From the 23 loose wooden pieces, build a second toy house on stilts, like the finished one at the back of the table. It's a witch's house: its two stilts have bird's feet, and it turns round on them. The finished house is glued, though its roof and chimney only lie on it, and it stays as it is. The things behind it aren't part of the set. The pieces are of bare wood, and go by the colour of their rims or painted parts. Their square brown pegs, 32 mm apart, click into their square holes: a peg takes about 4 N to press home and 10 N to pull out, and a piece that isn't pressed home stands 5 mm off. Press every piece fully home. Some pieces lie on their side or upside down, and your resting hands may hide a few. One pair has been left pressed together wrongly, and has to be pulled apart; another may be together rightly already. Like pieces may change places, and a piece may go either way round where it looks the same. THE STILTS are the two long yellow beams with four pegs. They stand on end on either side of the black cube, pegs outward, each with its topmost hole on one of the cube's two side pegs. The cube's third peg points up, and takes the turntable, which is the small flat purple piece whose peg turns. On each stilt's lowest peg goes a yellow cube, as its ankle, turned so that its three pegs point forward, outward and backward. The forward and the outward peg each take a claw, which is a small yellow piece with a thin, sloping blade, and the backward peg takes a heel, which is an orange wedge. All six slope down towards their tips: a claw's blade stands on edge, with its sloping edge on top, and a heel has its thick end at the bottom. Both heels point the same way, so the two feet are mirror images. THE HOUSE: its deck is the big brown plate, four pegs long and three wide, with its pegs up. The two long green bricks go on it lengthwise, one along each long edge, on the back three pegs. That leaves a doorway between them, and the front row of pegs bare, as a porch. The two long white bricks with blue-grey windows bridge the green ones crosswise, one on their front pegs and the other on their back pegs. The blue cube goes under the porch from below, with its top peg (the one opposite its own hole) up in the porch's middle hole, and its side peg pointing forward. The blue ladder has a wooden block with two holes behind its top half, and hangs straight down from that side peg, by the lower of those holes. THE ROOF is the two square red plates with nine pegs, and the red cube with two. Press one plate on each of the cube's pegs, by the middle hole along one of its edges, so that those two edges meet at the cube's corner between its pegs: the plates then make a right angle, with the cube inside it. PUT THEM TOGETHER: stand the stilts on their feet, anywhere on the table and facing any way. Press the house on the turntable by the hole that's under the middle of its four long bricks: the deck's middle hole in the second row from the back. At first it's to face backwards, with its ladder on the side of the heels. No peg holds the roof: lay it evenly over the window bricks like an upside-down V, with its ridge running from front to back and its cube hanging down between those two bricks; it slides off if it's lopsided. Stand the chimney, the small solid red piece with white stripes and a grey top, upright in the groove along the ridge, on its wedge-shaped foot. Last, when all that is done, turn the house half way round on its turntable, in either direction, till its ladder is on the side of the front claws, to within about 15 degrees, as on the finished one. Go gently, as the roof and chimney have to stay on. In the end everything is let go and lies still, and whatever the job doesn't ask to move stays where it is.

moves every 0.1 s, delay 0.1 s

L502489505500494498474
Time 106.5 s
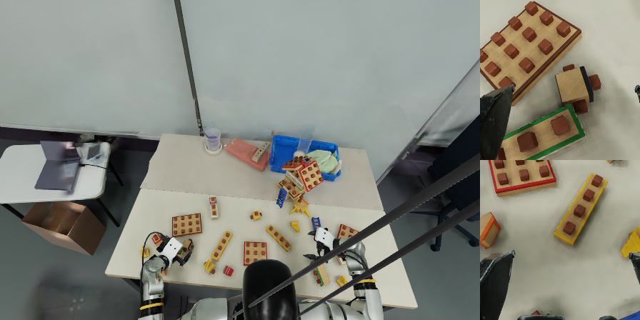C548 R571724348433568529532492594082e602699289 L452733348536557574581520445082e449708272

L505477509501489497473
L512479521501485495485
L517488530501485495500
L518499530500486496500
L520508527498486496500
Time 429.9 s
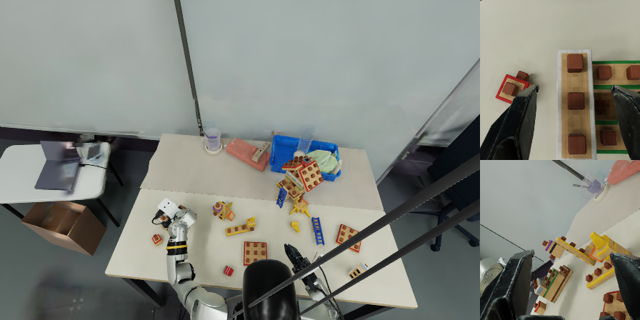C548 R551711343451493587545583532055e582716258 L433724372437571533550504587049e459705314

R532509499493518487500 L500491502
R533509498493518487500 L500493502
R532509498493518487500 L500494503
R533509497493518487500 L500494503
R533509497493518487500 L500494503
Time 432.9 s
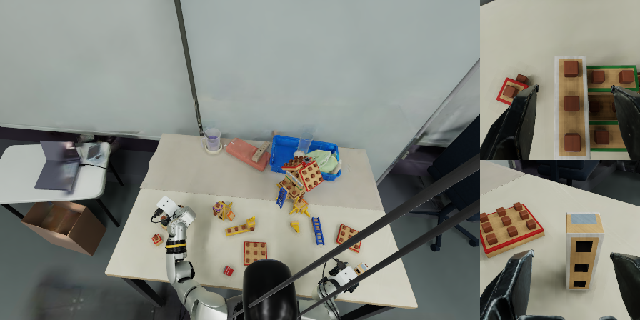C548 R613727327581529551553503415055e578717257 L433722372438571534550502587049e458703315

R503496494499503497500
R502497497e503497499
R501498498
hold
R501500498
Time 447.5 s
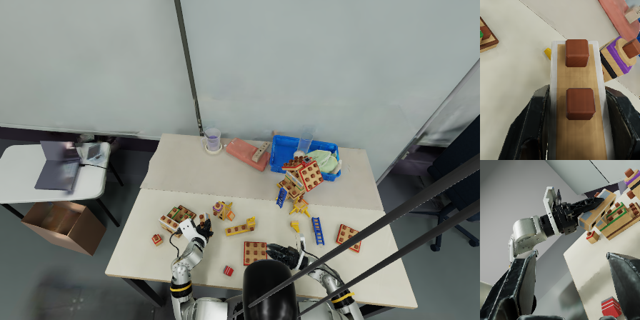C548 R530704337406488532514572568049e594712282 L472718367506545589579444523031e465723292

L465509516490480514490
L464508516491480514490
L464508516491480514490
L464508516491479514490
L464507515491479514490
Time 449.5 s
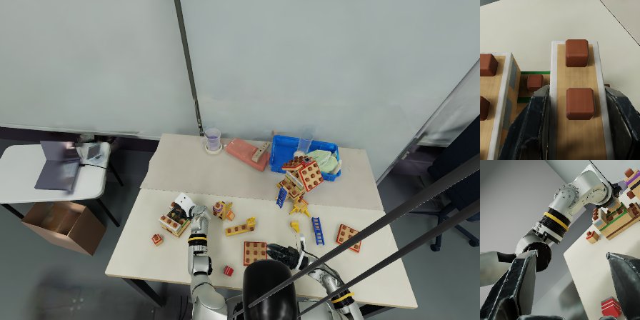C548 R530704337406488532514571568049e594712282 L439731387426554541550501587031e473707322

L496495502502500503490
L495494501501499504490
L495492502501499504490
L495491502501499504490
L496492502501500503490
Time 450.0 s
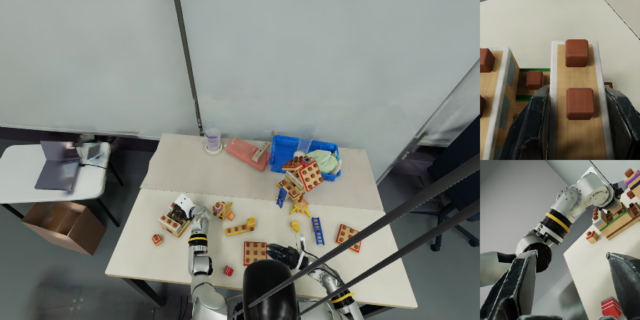C548 R530704337406488532514571568049e594712282 L439733387426554541549501587031e473707322

L497491502501500503490
L497492502
L497494501
L498497500
L499498500
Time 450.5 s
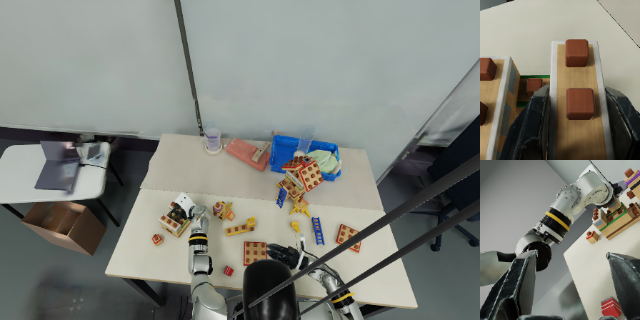C548 R530704337406488532514571568049e594712282 L438731388425552541549502587031e473707322

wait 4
L499502501501500501490
L499505501502500502490
L499505500
L501505499
L502506499
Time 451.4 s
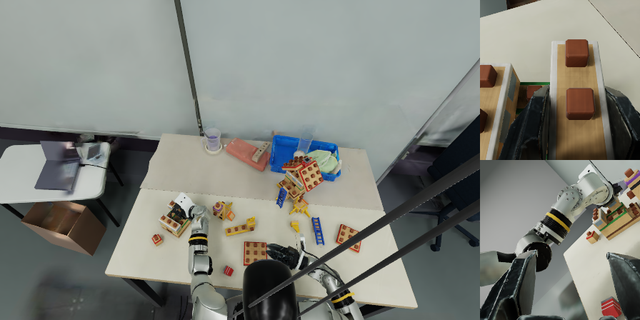C548 R530704337406488532514571568049e594712282 L437730388424549543549500587031e473707322

L502505499
L501505499
L501505499
L501504499
L500503499
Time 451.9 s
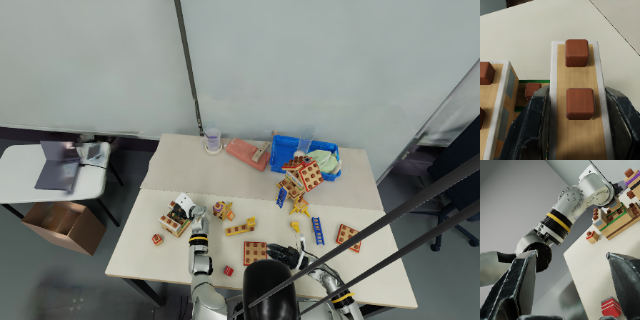C548 R530704337406488532514571568049e594712282 L438731388424549543549501587031e473707322

L500502499
hold
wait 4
L501499500
L502500499
L502500498
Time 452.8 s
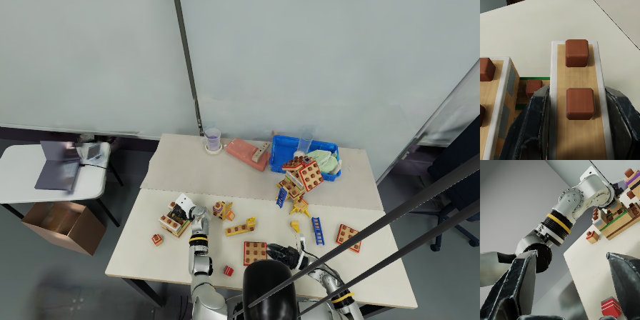C548 R530704337406488532514571568049e594712282 L438732388424549542549501587031e473708322

L501501499
hold
L501501500
L501502500
L500503500
L500503500
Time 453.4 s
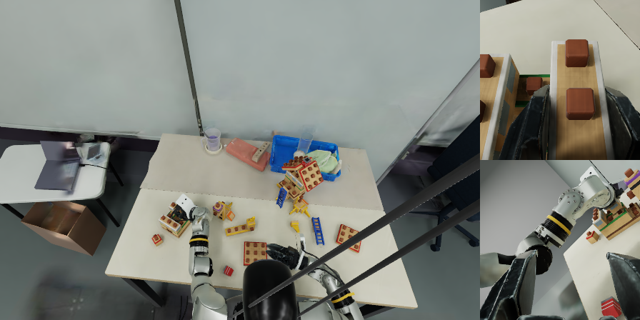C548 R530704337406488532514571568049e594712282 L438732387424549543549501587031e473708321

L500503500
L499503500
L499504500
L499504499
L500504499
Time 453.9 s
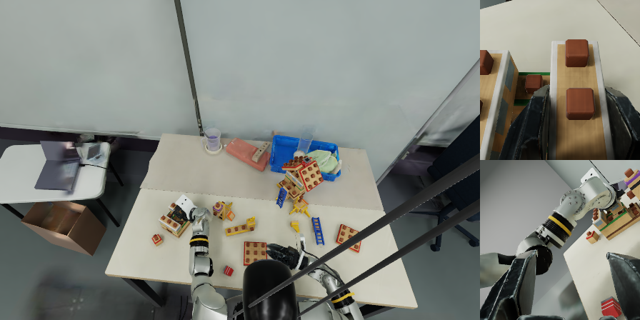C548 R530704337406488532514571568049e594712282 L438733387424549543549500587031e473708321

L500503499
L501503499
L501503500
L501503499
L500502499
hold
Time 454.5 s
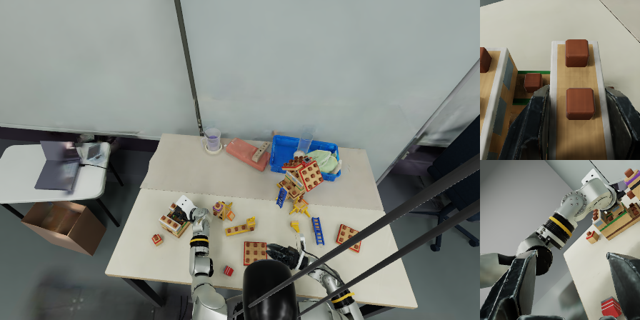C548 R530704337406488532514571568049e594712282 L438734387424549543549501587031e474709321

hold
hold
hold
L500502499
L501505498499501500490
L501508498498501500490
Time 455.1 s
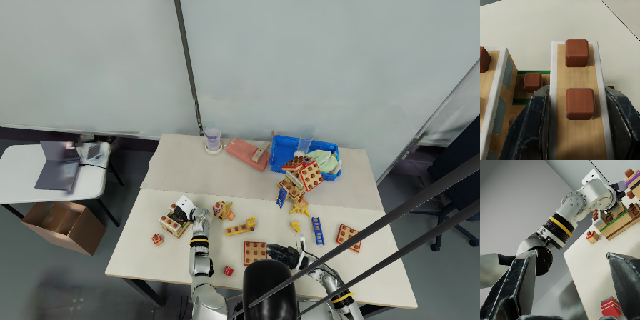C548 R530704337406488532514571568049e594712282 L438734387424549543549501587031e474709321

L501509497497500500490
L501512496496500499490
L501514495495500499490
L502516494495501498490
L502518493494501498490
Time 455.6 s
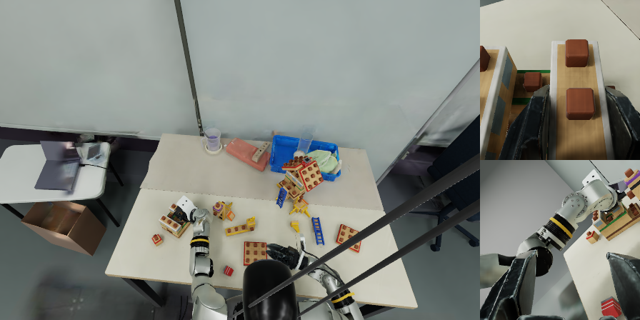C548 R530704337406488532514571568049e594712282 L439734387424549542549502587031e474709321

L502520493494501498490
L502521493494500498490
L502523492494500498490
L503524491493500498490
L503525490492501498490
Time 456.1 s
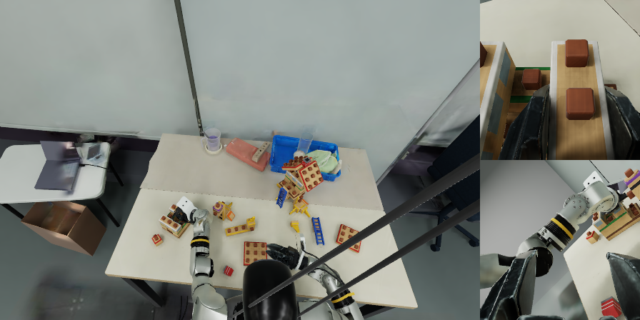C548 R530704337406488532514571568049e594712281 L438736387423548542549501587031e474709321

L504528489491501497490
L504530488490501497490
L504533486489501497490
L505535485488502496490
L500500500500500500490
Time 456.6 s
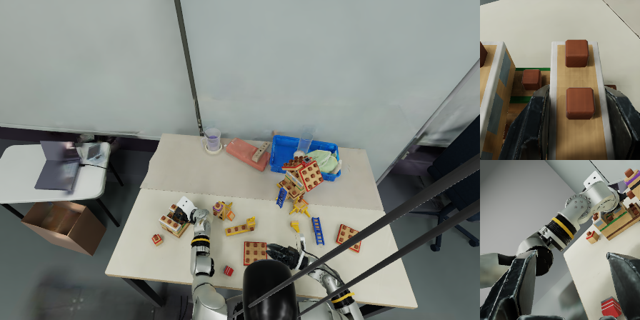C548 R530704337406488532514571568049e594712281 L438736387423547542548501588031e475709322

hold
L501504498
L501505498
L501506498498500499519
L501507498498500499519
L501495498498500499516
L500480500
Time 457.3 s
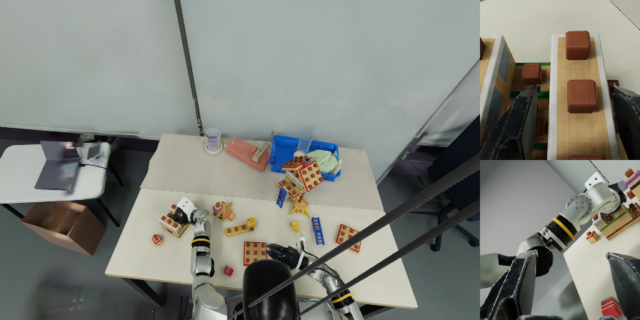C548 R530704337406488532514571568049e594712281 L439737387423549541548503587048e474709321

L496463494500503499507
L490453487500505499507
L482452476501509499500
L482459469501512498500
L483473464501512498500
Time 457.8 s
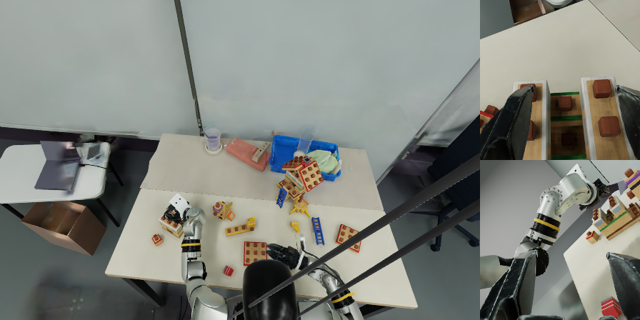C548 R530704337406488532514571568049e594712281 L433722380425549544553505584055e467710316

L487483465502511497500
L488491467502509497500
L490503469502508498500
L495514471502508498500
L497518475502507498500
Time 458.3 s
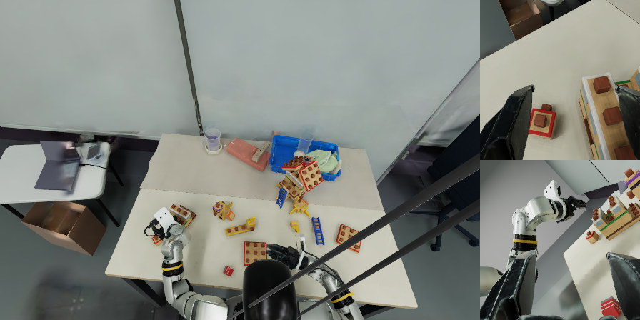C548 R530704337406488532514571568049e594712281 L427720364433551554565505576055e457714301

L498520480503507498500
L499524483503506498500
L498524485502505499500
L497514490503503500500
L497511493502503501500
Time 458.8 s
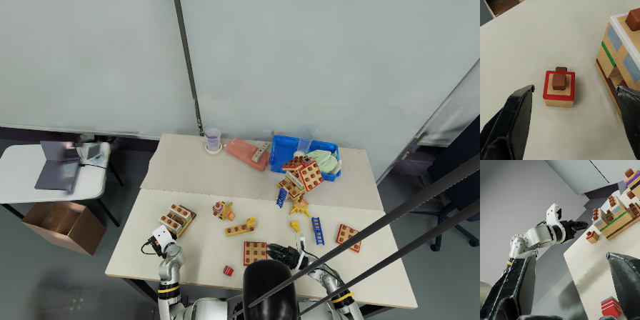C548 R530704337406488532514571568049e594712281 L428732355441553561573503569055e457718286

L497512493
L497512492501502500500
L497510493
L496508493
L496507494501500500500
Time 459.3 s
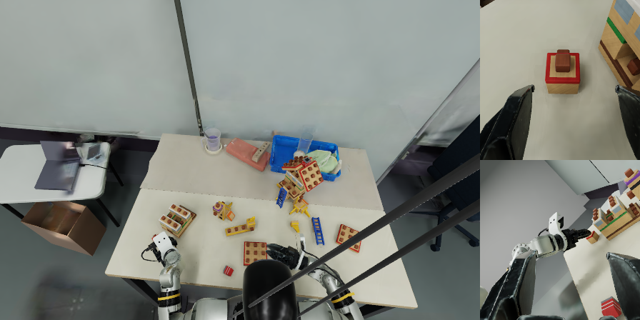C548 R530704337406488532514571568049e594712281 L428737353444553564576501565055e457719280

L496508493
L495508493500500500500
L495509493500500500500
L495506494
L495503495
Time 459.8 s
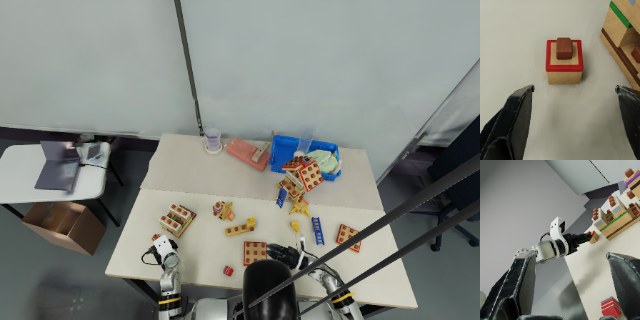C548 R530704337406488532514571568049e594712281 L429741351446552566578501563055e458719278

L495501496
L495501496
L495501496
L495501497
L496500498
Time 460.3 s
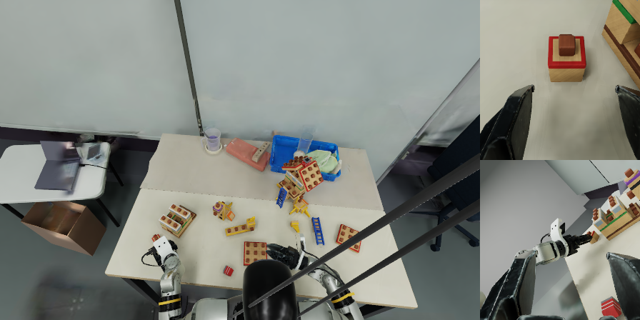C548 R530704337406488532514571568049e594712281 L428741351446553566577501563055e458720277

L497499499
hold
hold
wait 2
R509498511498506496505 L500495505494501496500
R519496522496511492505 L500491511488501491500
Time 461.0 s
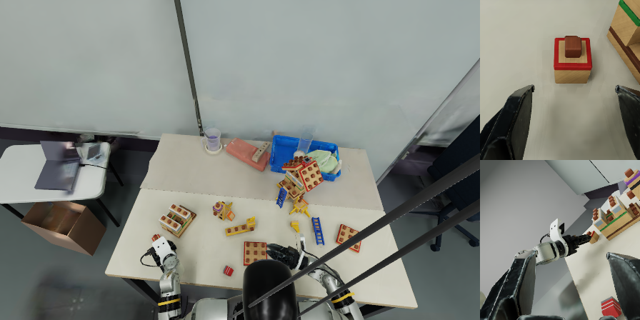C548 R531704337406489533516571568050e595711282 L427741351445553565577501564055e458719278

R529500525494513489500 L498494509485501487500
R534504524493514488500 L495503500484501486500
R528505517495511492500 L494506495488501490500
R529508514495512492500 L498504498494501494500
R532512515495513490500 L501502500498500497500
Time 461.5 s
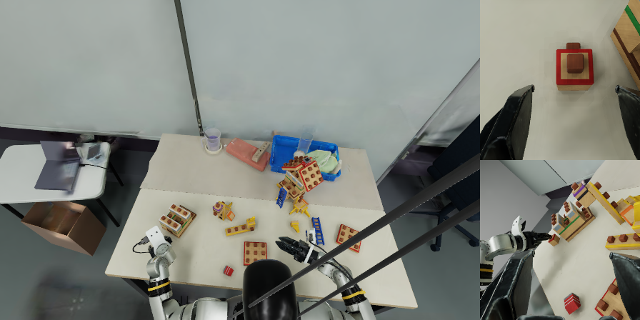C548 R542706346413507549538572558054e599705282 L425739353454570554578502563055e452714288

R528510512496511491500e502497496 L502499502
R529510512496511491500e500499496 L501498502
R534514513495513490500 L502498502
R530514511495511489500 L502498502
R531513511495512489500 L501498502
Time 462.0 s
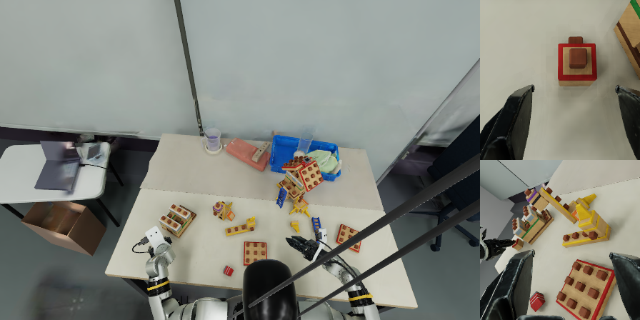C548 R554712351424522561557569544054e600703279 L425739352455572553577502563055e452713288

R535515512495513488500 L501499501
R530512510496511491500
R532513511495512490500e499502501
R535515512494513488500e499502503
R531513510495511490500
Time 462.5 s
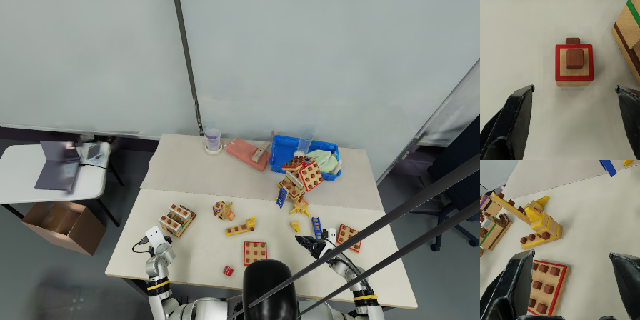C548 R566718355439538570572563529054e601700279 L425739353455572553577501563055e452713289

R533513510495512489500
R536514512495513488500
R531511511496511489500
R532513510496512489500
R535515511495513488500
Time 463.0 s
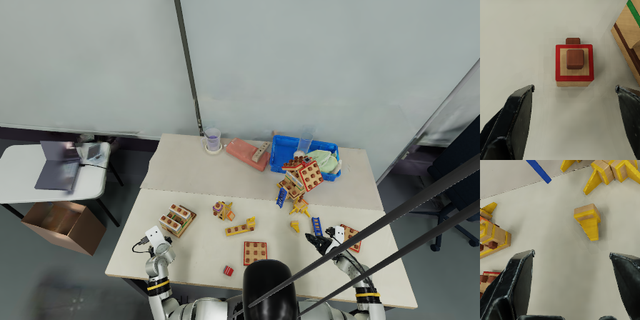C548 R579724359458551575584552511054e601700280 L425739353455572553577501563055e452713289

R531512510496511490500
R533512510495512489500
R537515511494514488500
R532511510496511490500e498503511
R533513509495512489500
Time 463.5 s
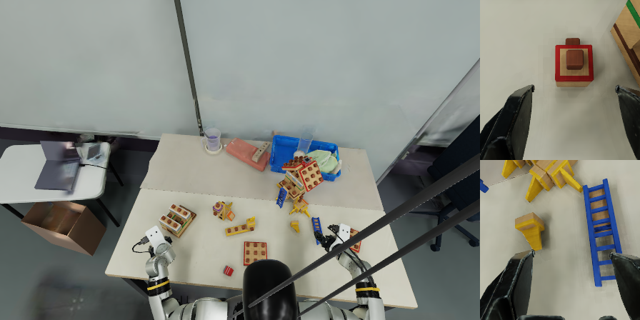C548 R591731363480562576592539493054e602700284 L425739353455572553578501563055e452713289

R537515509494513488500
R532512507495511489500
R534514505494512489500
R536512505495513488500
R533510506496512490500
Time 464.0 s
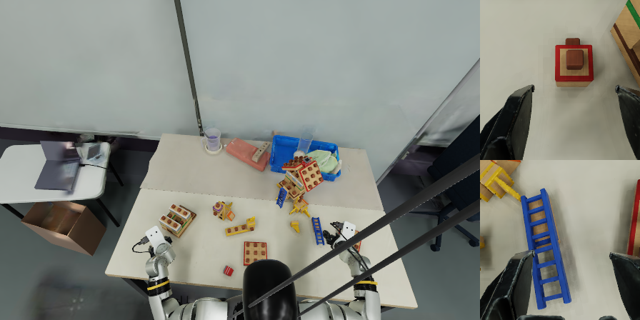C548 R604737367501569572594524476054e601701289 L425739353455572553578501563055e452713289

R530505499496510490500
R527501495496509491500
R525497494496509491500
R522496495497508492500
R517495497498505494500
